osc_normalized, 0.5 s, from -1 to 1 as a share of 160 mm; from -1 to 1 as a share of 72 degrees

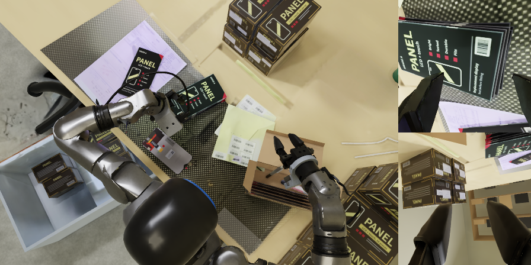R 316 -62 192, 41 71 -58, -82 56 10, 33. L 218 223 66, 38 -16 -91, -86 30 -41, 64. Camera 80 7 916, 15 13 -98, 65 -76 0

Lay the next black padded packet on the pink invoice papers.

[0.000, 0.000, 0.000, 0.000, 0.000, 0.000, 0.17, 0.012, 0.036, -0.032, 0.006, 0.000, 0.001, -0.58]
